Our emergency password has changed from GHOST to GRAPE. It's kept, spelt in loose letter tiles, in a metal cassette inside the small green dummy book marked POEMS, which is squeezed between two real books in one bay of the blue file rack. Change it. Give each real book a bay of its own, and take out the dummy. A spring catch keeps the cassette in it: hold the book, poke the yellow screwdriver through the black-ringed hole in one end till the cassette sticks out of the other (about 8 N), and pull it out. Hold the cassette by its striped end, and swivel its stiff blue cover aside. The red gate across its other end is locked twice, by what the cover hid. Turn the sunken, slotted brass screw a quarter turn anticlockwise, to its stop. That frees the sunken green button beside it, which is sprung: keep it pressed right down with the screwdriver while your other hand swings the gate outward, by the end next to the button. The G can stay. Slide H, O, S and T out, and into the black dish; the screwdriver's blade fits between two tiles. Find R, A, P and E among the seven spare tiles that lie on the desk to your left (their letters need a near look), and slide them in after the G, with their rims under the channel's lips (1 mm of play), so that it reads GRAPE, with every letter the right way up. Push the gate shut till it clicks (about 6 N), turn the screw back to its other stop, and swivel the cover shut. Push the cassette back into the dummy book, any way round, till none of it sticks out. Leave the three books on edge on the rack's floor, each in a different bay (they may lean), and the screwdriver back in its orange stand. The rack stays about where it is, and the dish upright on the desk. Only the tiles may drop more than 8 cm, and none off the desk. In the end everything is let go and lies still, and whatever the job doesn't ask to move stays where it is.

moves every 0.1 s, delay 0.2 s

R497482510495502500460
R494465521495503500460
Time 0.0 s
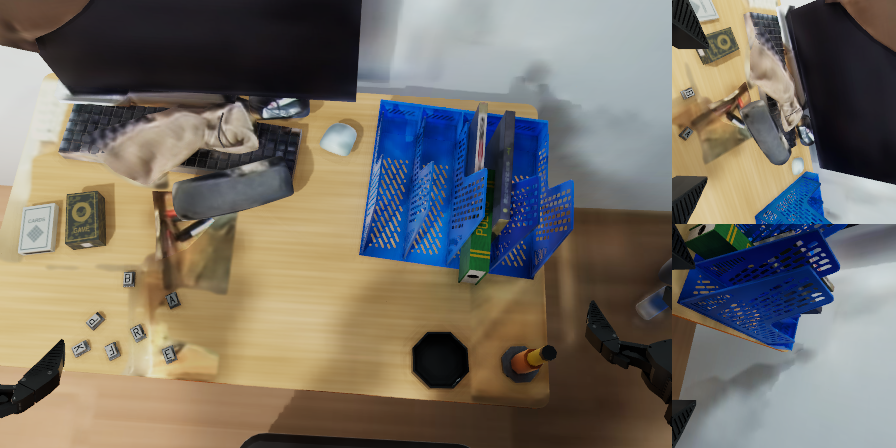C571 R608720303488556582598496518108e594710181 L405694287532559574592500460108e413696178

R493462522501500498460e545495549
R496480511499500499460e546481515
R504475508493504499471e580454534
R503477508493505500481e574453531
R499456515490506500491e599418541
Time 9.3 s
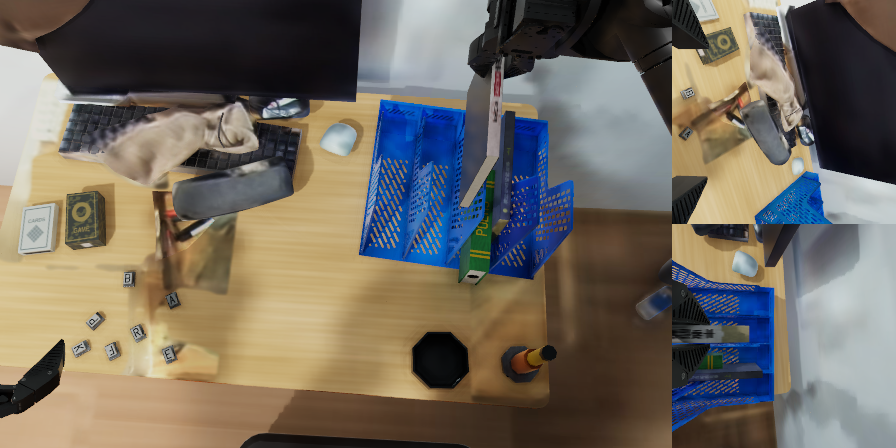C571 R552667362504595530599500486017e587621278 L405694287532559574592500460108e413696178

R501537507
R501538507
R501525503
R501525503
R500531507
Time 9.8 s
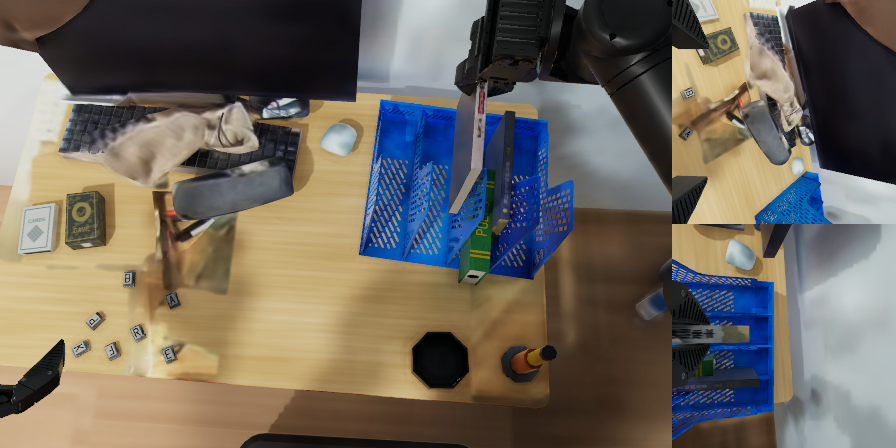C571 R552682366505595530599500486017e588628280 L405694287532559574592500460108e413696178

R501539507
R501525504
R501525504
R500531507
R501539506
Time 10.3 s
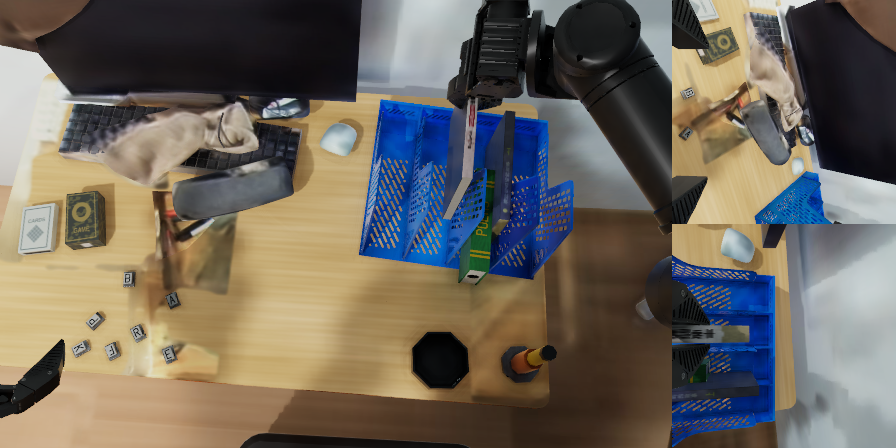C571 R552696369504595530599500486017e586634282 L405694287532559574592500460108e413696178

R501525503
R501524504
R500531507
R501538506
R502525503
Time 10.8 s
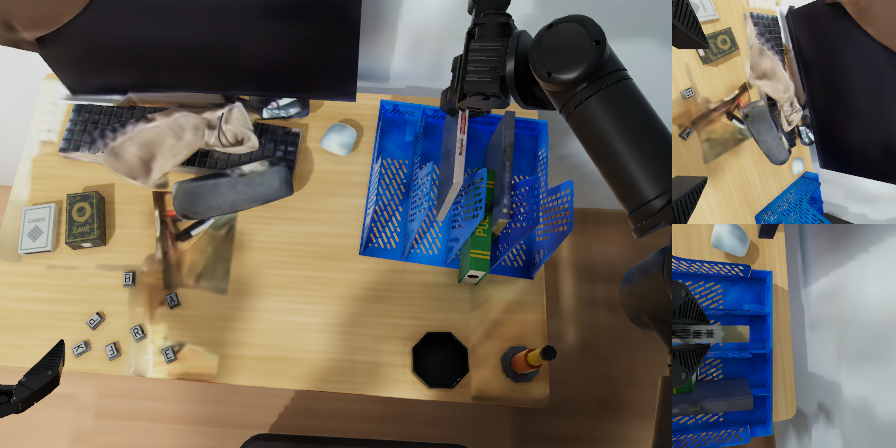C571 R551711373504595530599500486017e581639283 L405694287532559574592500460108e413696178

R502521501
R502523502
R502524501
R502519501e483511500
R501516501e482509499
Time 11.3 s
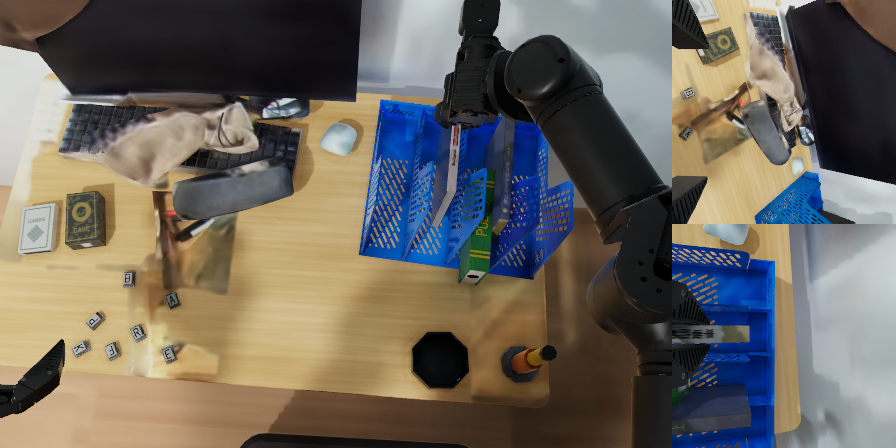C571 R551722374504595529599500486017e575644283 L405694287532559574592500460108e413696178

R496514499e483506499
R496511499
R498506499e488500499
R500505499e490500499
R496507498499501503490e493500499
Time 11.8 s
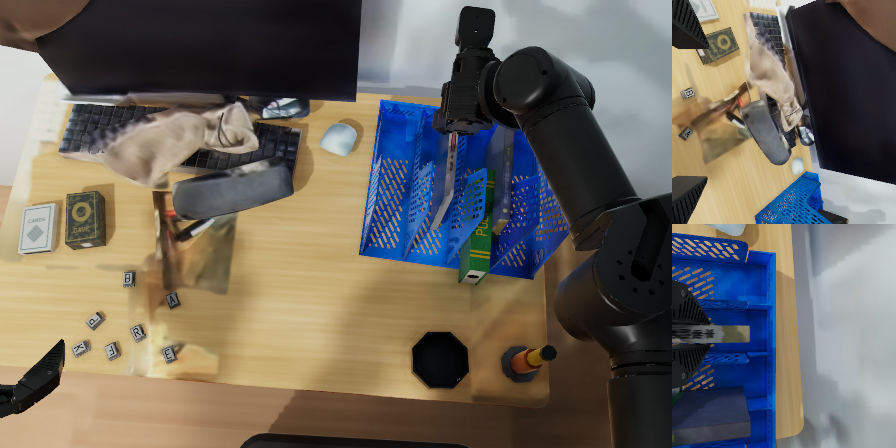C571 R552728375506595530599499486017e569648283 L405694287532559574592500460108e413696178

R493509497498501503490
R494509498
R498506499
R502503500
R500502500
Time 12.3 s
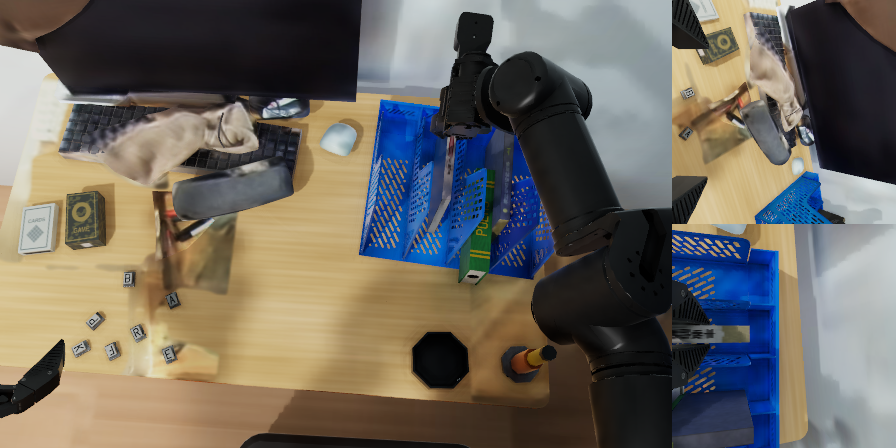C571 R552731375504596529599500485017e565649283 L405694287532559574592500460108e413696178

hold
hold
hold
R500501500500500500525
R500501500500500500525
R501501500500500500521
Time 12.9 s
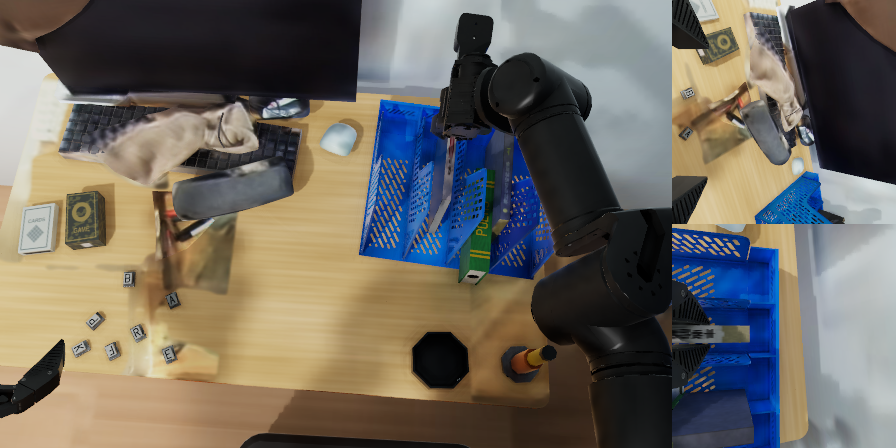C571 R552731375504596529599500485018e565649283 L405694287532559574592500460108e413696178

R501501500500500500509
hold
hold
hold
hold
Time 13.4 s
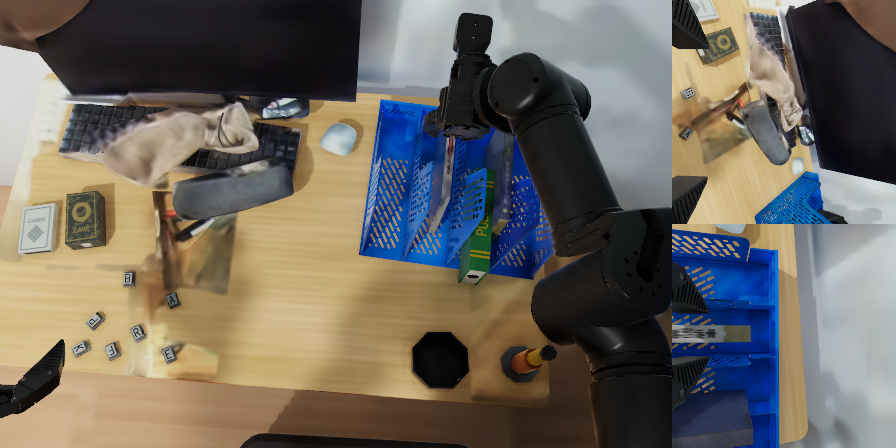C571 R551731375504596529599500485041e567650283 L405694287532559574592500460108e413696178

R500487495
R499472491
R497464490e547518499
R497467489
R511484493
R526501496
R528508496
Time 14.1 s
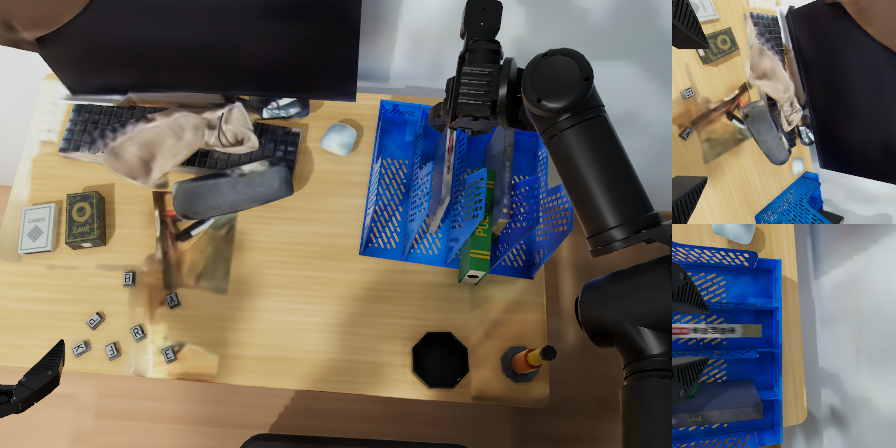C571 R552717371504595530599500486041e582655282 L405694287532559574592500460108e413696178

R524506497
R524506497
R527506497
R515504498
R511503499
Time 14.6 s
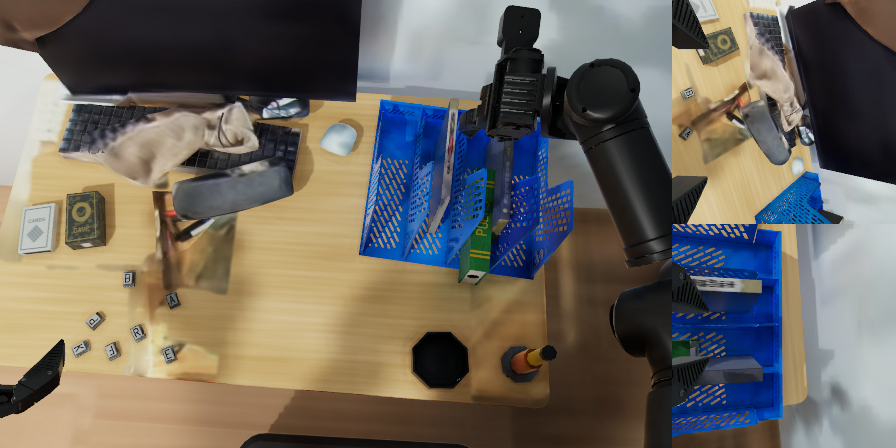C571 R566721369504596529599500485041e592657280 L405694287532559574592500460108e413696178

R511503499
R514503499
R511502499
R508502499
R507502499
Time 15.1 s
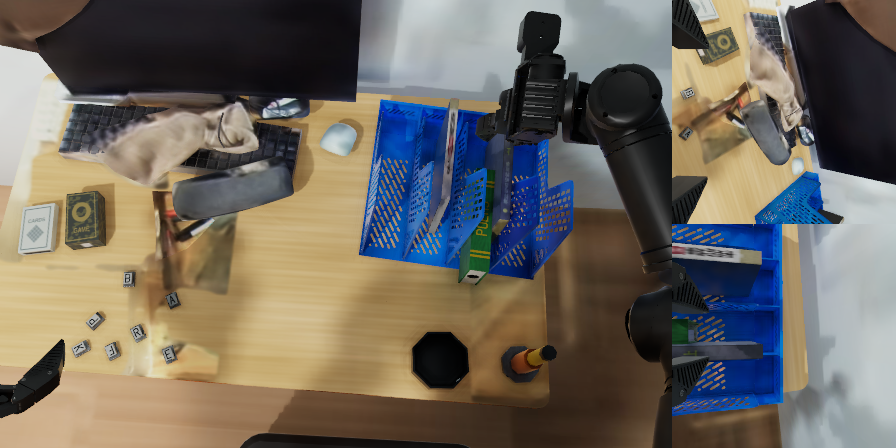C571 R572722368504596529599500485041e596658278 L405694287532559574592500460108e413696178

R506501499
R507501499
R507501499
R505501499
hold
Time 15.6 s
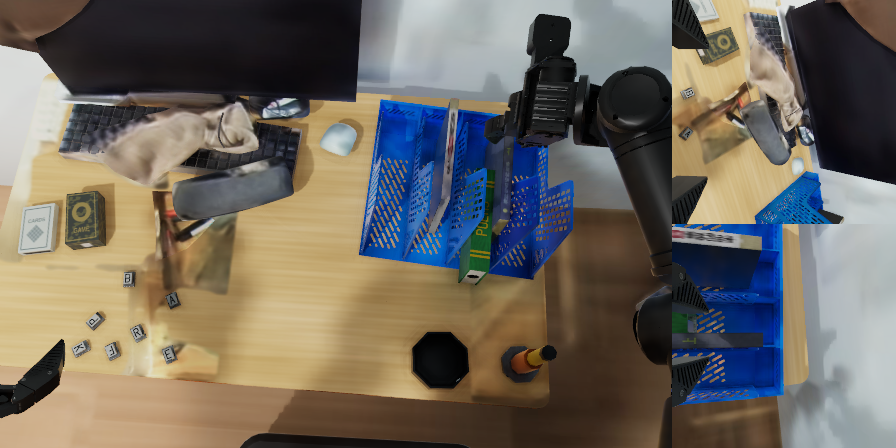C571 R575723368504596529599500485041e597658278 L405694287532559574592500460108e413696178

hold
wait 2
R501515504
R501529507501500500500
R501528505
R500519503
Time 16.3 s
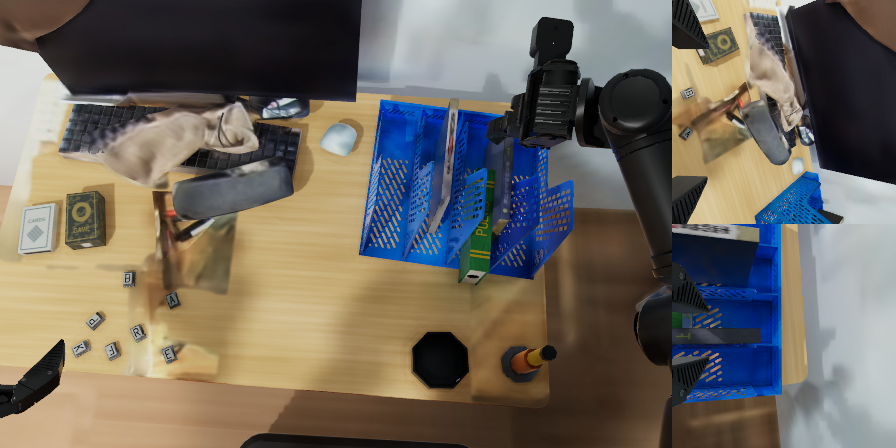C571 R576728369504595530599501485041e597659278 L405694287532559574592500460108e413696178

R500513503
R500512504
R501513504
R500507503501500499460
R500501501501500499460
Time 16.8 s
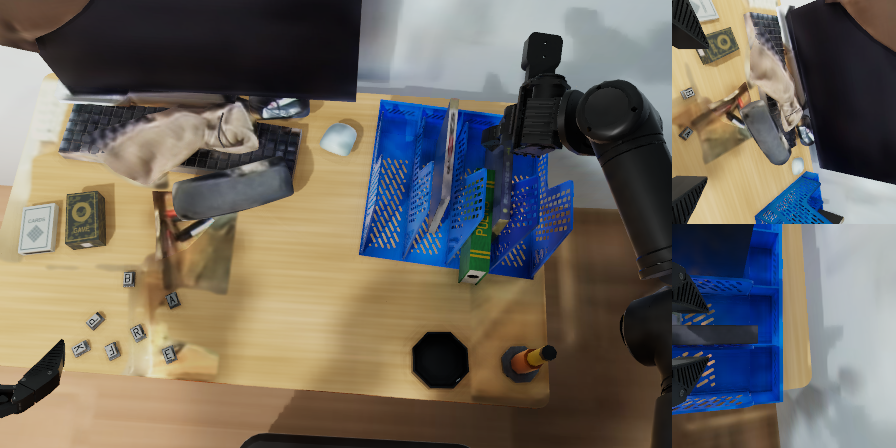C571 R576737371504595530599501485041e594660278 L405694287532559574592500460108e413696178

R500500500500500500469
R501500500500500500484
R500500500500500500484
R500500500500500500484
R500481497
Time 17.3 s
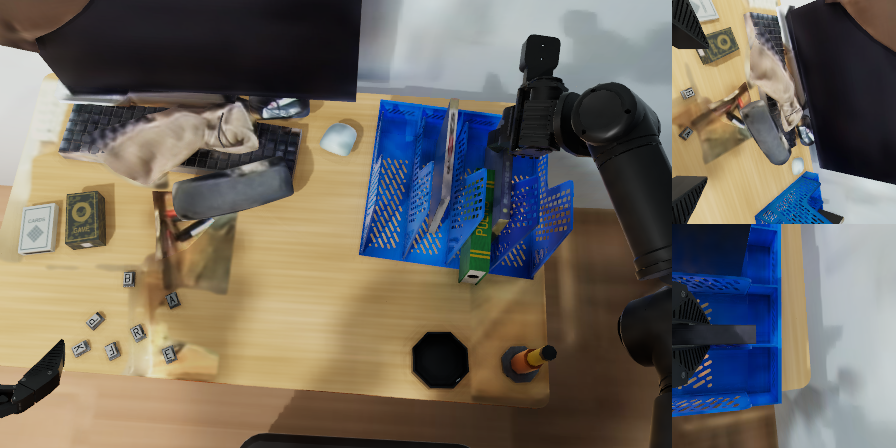C571 R576737371504595531599500485016e594660278 L405694287532559574592500460108e413696178

R499461494
R499450496
R497448497
R498468499
R499488502e498501501
Re496503501
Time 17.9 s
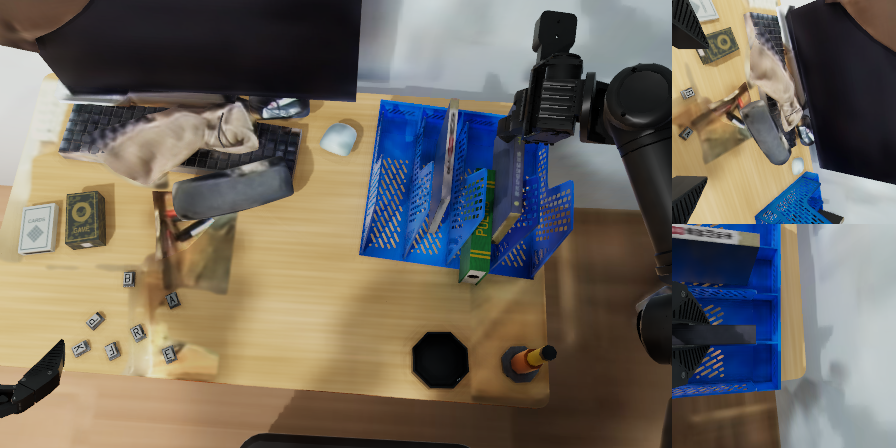C571 R576718368505595531599500485016e598658277 L405694287532559574592500460108e413696178

R496499500
R498498501
R498498501
R498498501
R498498501
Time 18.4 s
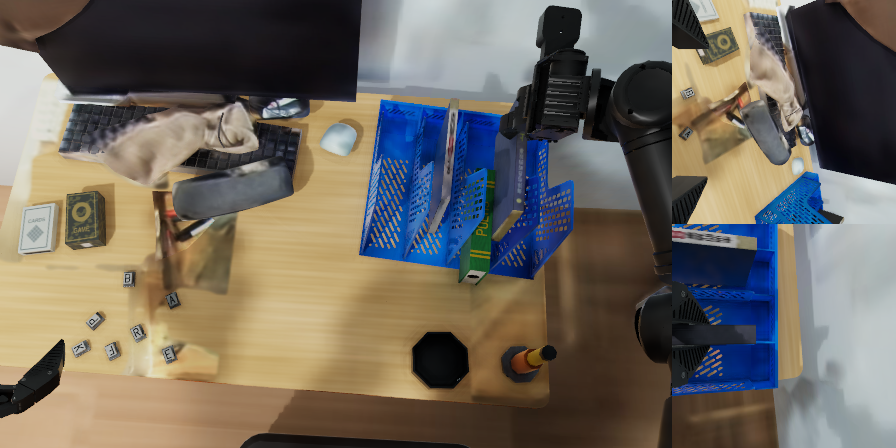C571 R576718368505595530599500485016e598658277 L405694287532559574592500460108e413696178

R498498501
R498498501
R499498501
R499498501
hold
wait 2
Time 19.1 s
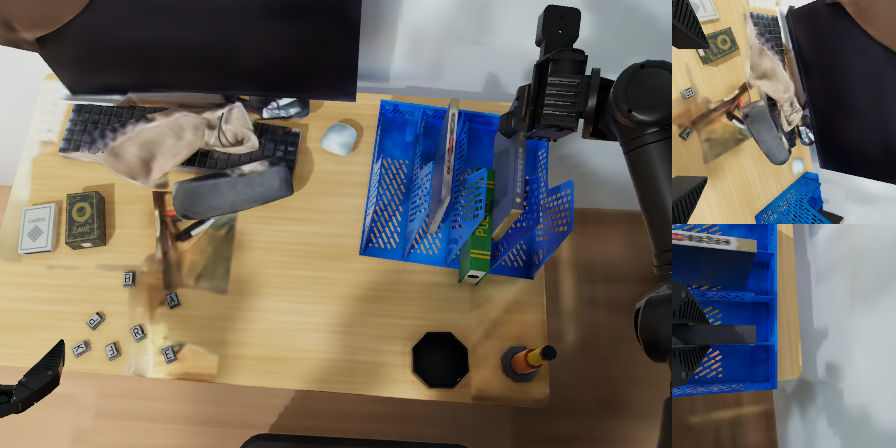C571 R576718368505595531599500485016e598657278 L405694287532559574592500460108e413696178

hold
R500478495
R499455489
R498444489
R499446489
R499447489
R503446488
R505446488501501497490
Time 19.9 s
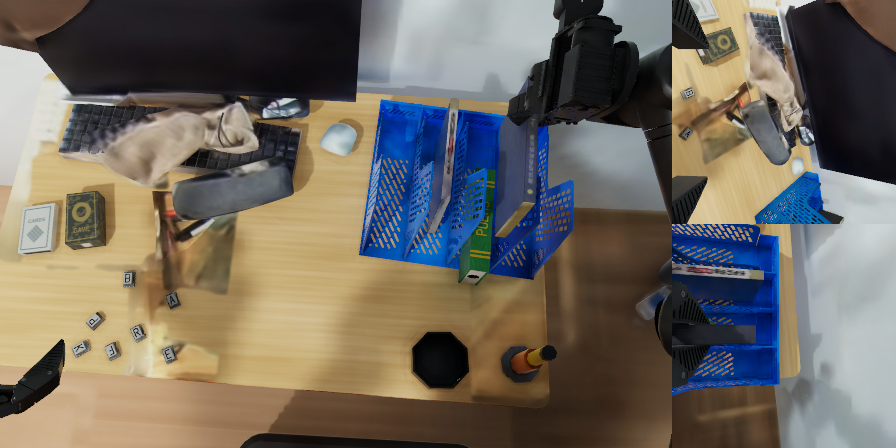C571 R573695362502595530599502486016e601651277 L405694287532559574592500460108e413696178

R505446489501501497490
R511452490
R518458490
R530482494
R538501497
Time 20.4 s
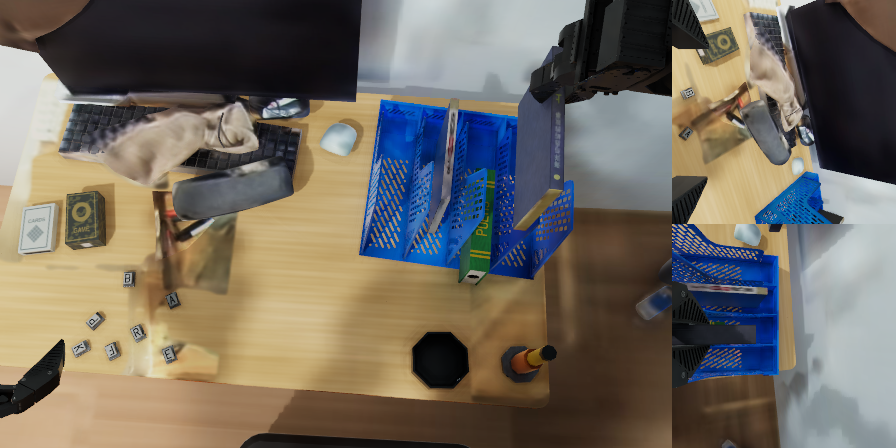C571 R575668355503595530599501486016e608629273 L405694287532559574592500460108e413696178

R531510498e514493490
R515521502e508495494
R509529506
R507536506
R505538506
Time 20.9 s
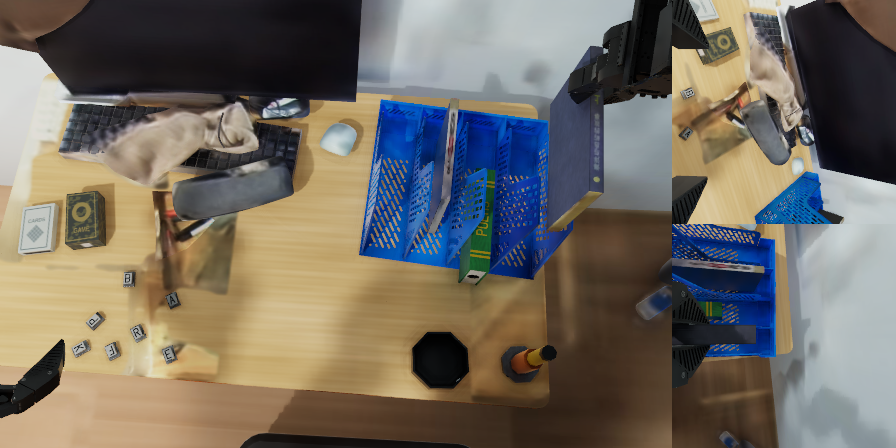C571 R585673356505595532599500485016e613626269 L405694287532559574592500460108e413696178

R504538506
R503538506
R502524503
R502524503
R502531507
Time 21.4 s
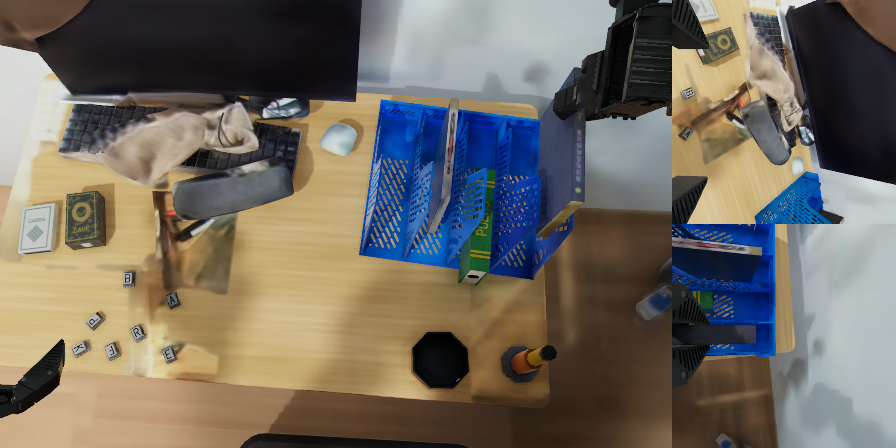C571 R586688359505595531599500485016e614632270 L405694287532559574592500460108e413696178

R503539507
R502525503
R502525503
R502532506
R503539506
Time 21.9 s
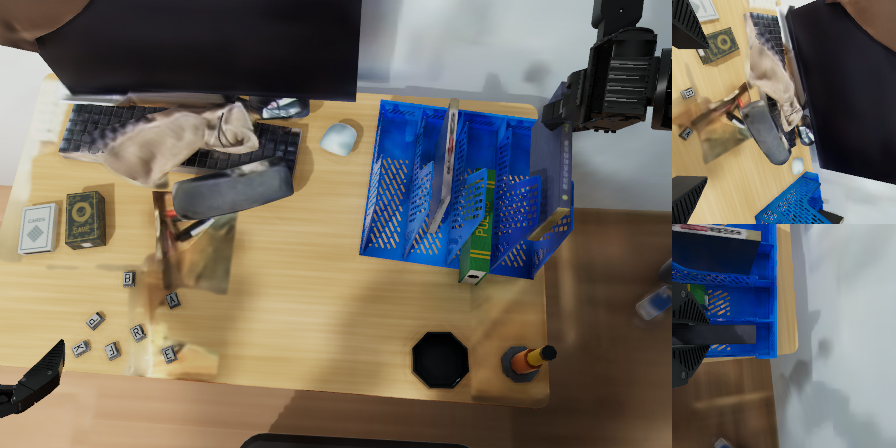C571 R587702363504595532599500485016e613638272 L405694287532559574592500460108e413696178

R502525502
R502525502
R502532506
R504539505
R503525502
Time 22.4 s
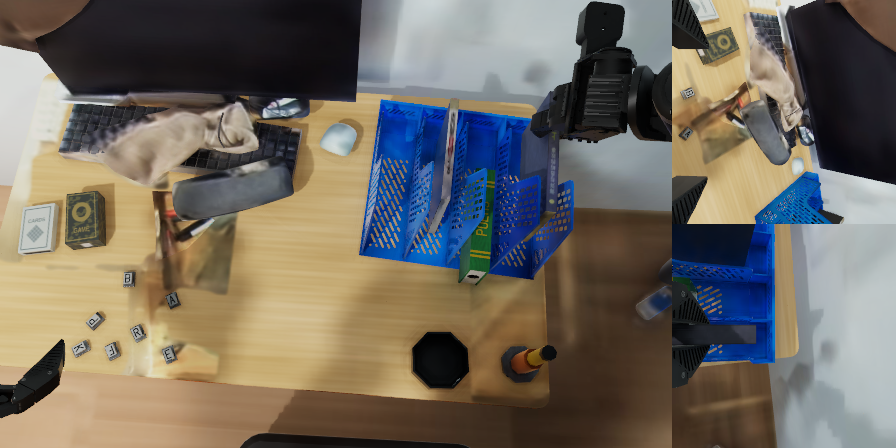C571 R587717367504595532599500485016e610643273 L405694287532559574592500460108e413696178

R503522501
R502523503
R503525500
R502521500
R502517500
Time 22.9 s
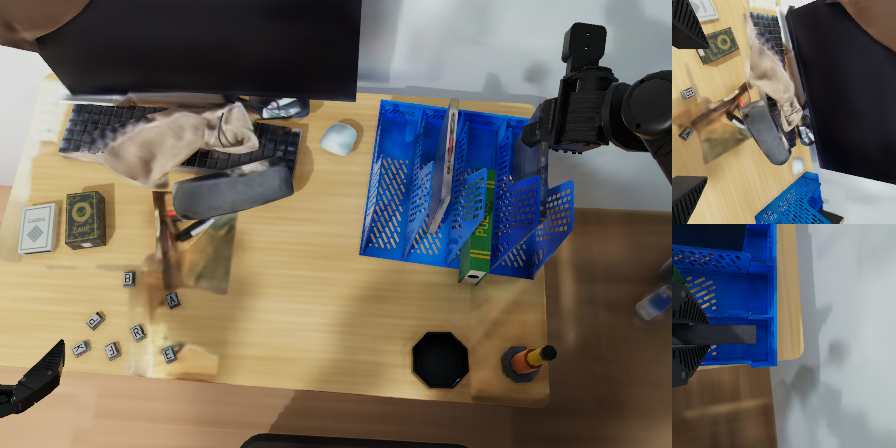C571 R588727368504595531599500485016e607647275 L405694287532559574592500460108e413696178

R502514499
R503512499
R503508499
R502507499
R502507499
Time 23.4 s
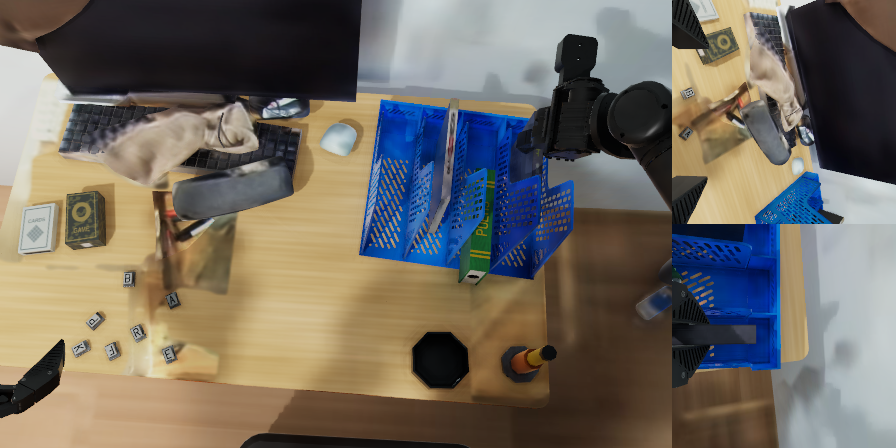C571 R588734369504595531599500485016e605650276 L405694287532559574592500460108e413696178

R502509499
R502509499e498509500
R502508498e498509500
R500505498
R501503498
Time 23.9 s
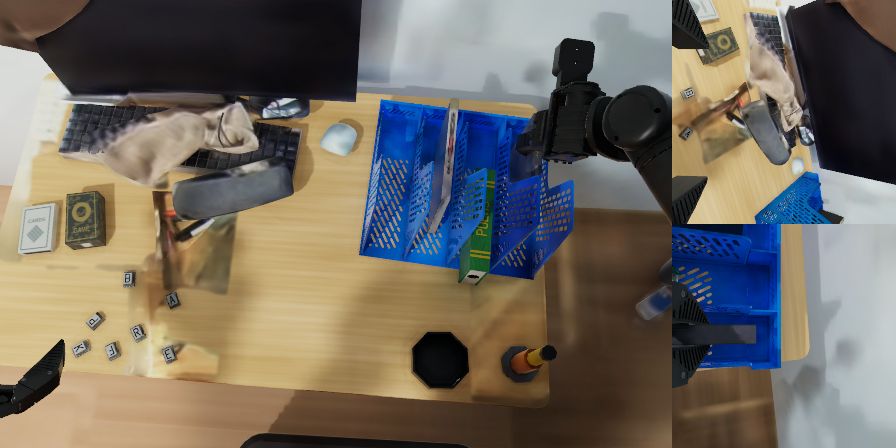C571 R588736369505595531599500485016e604651276 L405694287532559574592500460108e413696178

R501503498
R501503498
R501503498
R501503498
R502503498
R501503498
R501503498
R501502499
R501502499
R501503498
R501502498
R501502498
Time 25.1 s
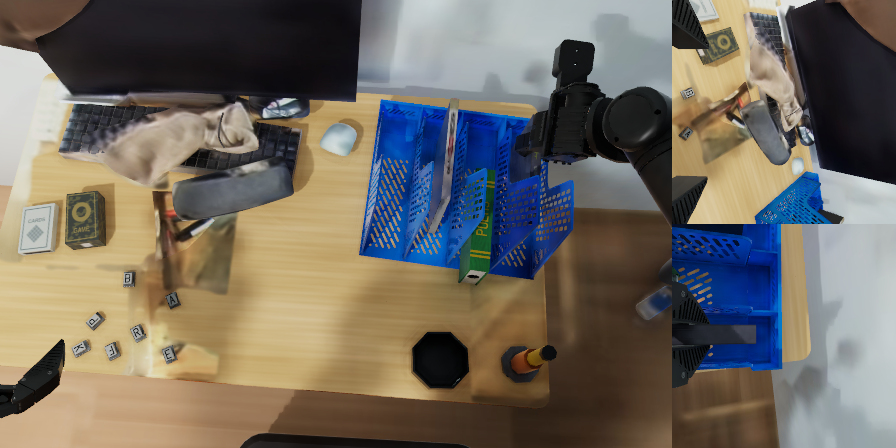C571 R588737369505595531599500485016e604652276 L405694287532559574592500460108e413696178

R501503498
R501503498
R501502499
R501502499
R501502498
R501502498
R501502498
R501502499
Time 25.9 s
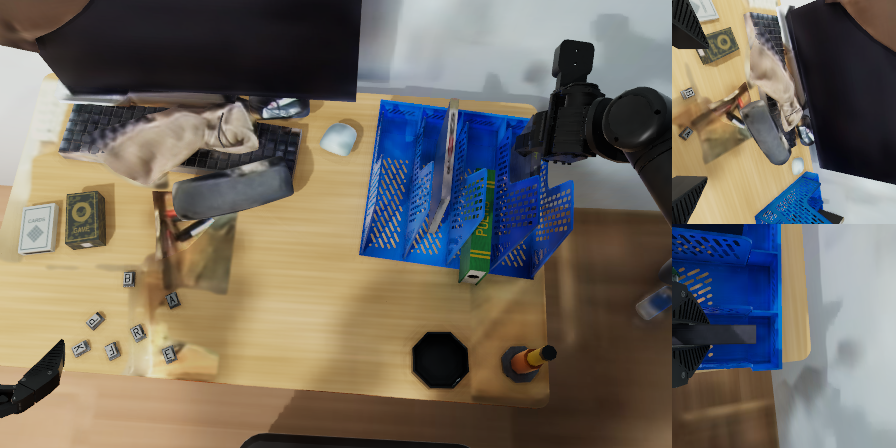C571 R588737369505595531599500485016e604652276 L405694287532559574592500460108e413696178

R501502499
R501502499
R501502498
R501502498499500500526
R501502499499500500526
R501502499500500500522
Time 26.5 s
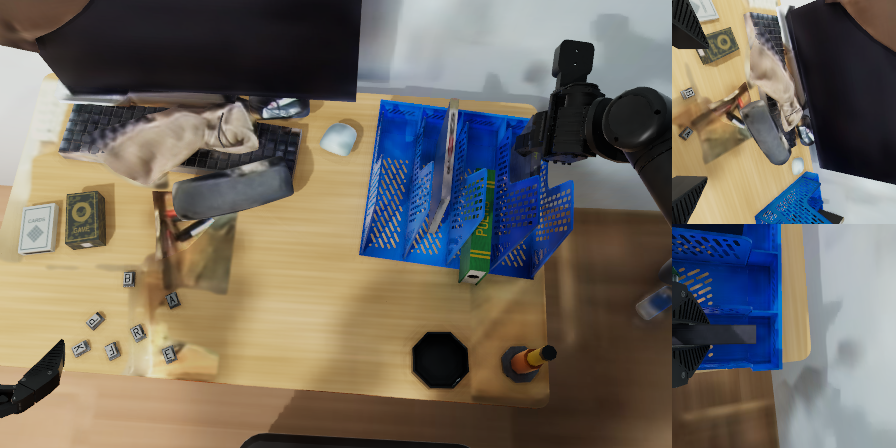C571 R588737369505595531599500485018e604652276 L405694287532559574592500460108e413696178

R501501499500500499509
R502501499
hold
hold
hold
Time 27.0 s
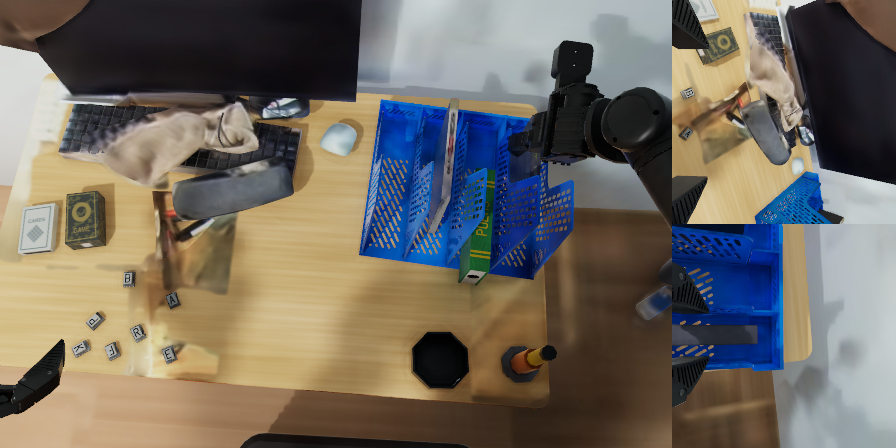C571 R588737369505595531599500485041e606651275 L405694287532559574592500460108e413696178

R501479492
R499458485
R495446484
R492447481
R491448480
R491448480e518492488
R490451479e516492489
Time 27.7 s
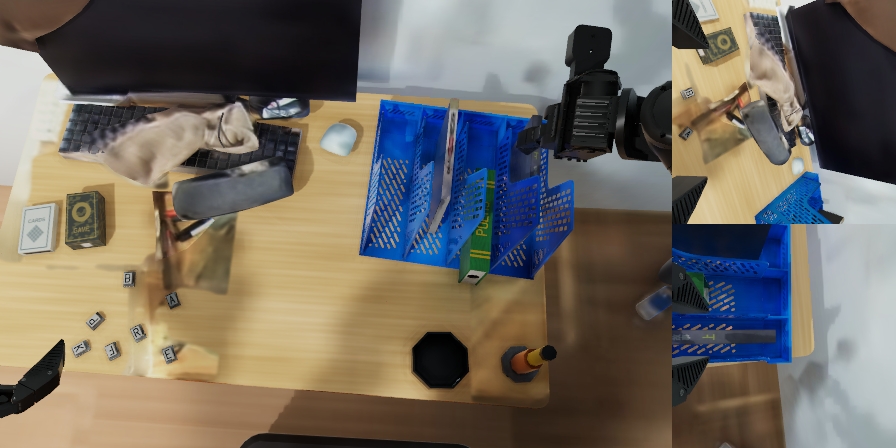C571 R586717360506595529599499484041e615647270 L405694287532559574592500460108e413696178

R488454477
R489467473
R489479472
R491488474
R490493473e515488485
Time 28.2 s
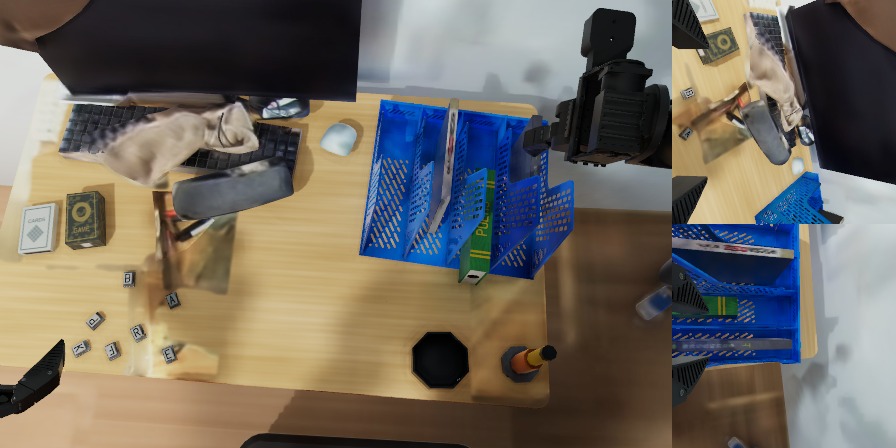C571 R579695346505595530599499484041e623642264 L405694287532559574592500460108e413696178

R488497469e516487484
R489499466
R494500480
R493500479
R490500471e510493488
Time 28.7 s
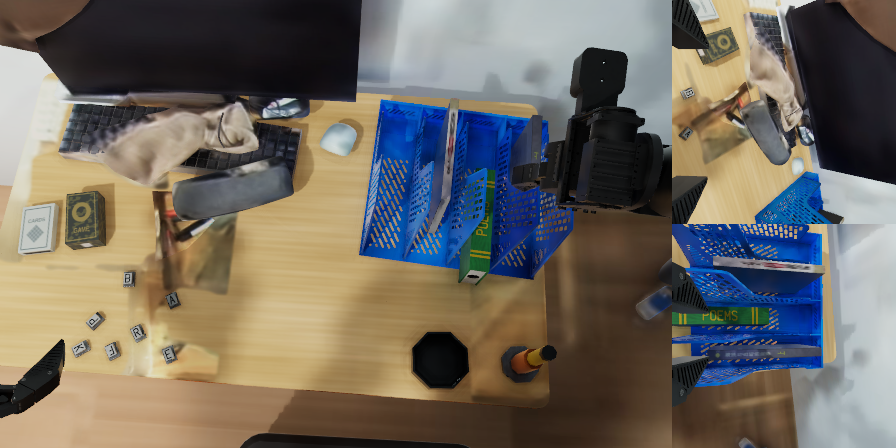C571 R574694333505595531599500485041e629639257 L405694287532559574592500460108e413696178

R487501465e510491487
R494500480
R493505481501499500500
R490510474502500500500
R491510474
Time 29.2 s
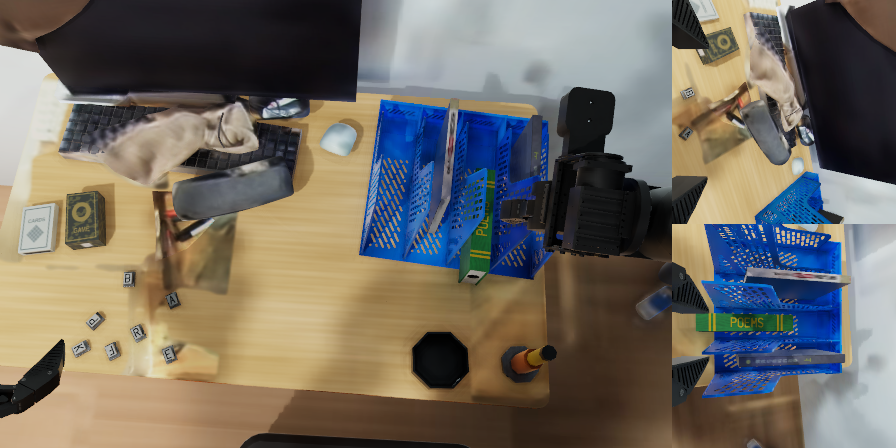C571 R569694321505595531599500485041e633637253 L405694287532559574592500460108e413696178

R493520484504499499505e505500493
R495530491508500499505e505505494
R496530489506500499500
R496532492505500499500
R496536496506500499500
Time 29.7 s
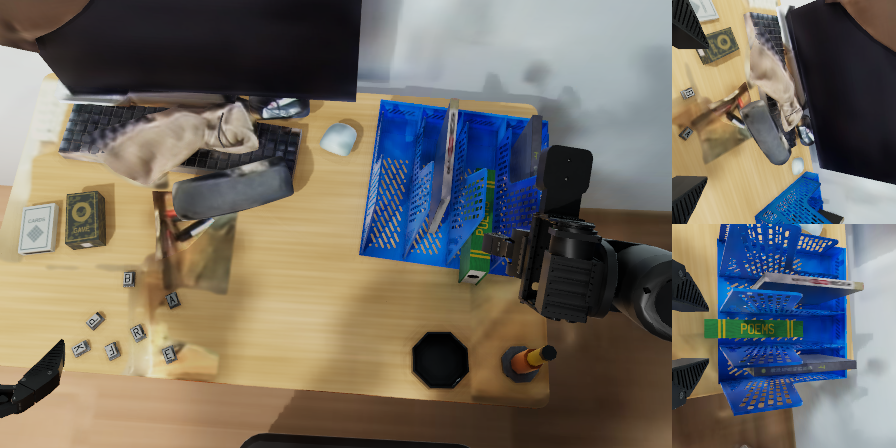C571 R565703313506592540599500485045e635640250 L405694287532559574592500460108e413696178

R496540494506499499500
R497526494503499499500
R497526493503500499500
R496530499507500499500
R496538492505499499500
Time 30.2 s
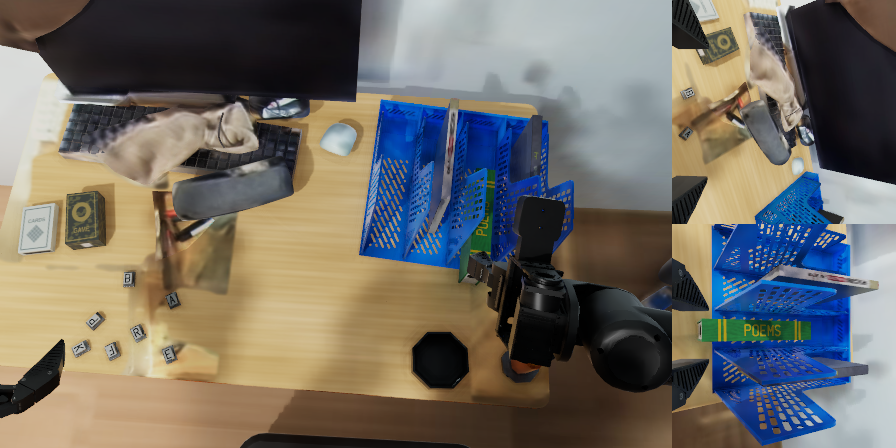C571 R563717313508586550599500485045e635647250 L405694287532559574592500460108e413696178

R497527493
R497522494502500500500
R498519499504500500500
R499521495502500499500e495508504
R499516497502500499500e495505505
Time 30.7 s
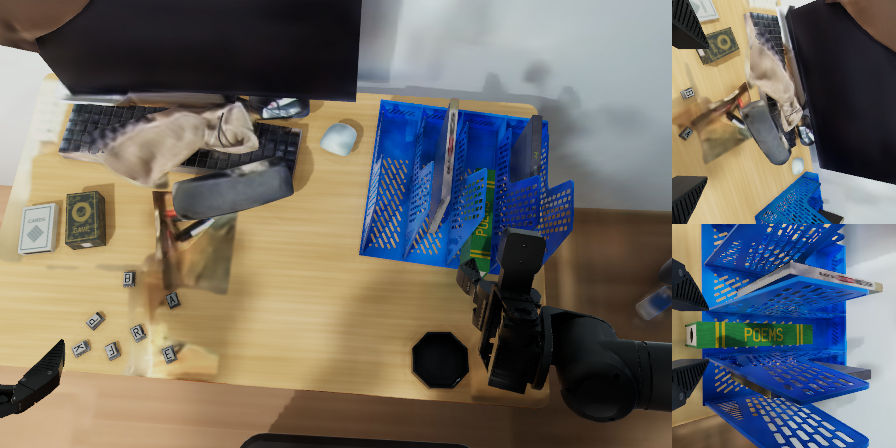C571 R562731312509580559599500485045e633656251 L405694287532559574592500460108e413696178

R499512498
R500510499501500500500
R499509499502500500500
R499508499
R500508498501500500500
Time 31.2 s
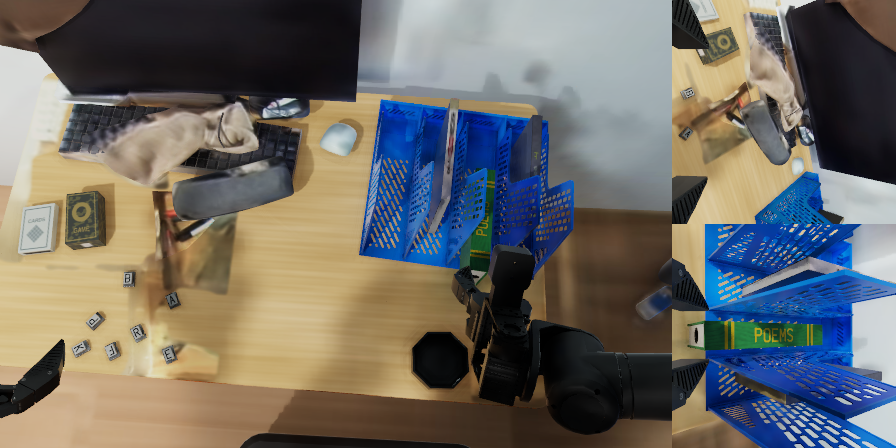C571 R561736312509578562599500485045e631659253 L405694287532559574592500460108e413696178

R500507500
R499507498
R499503499
hold
hold
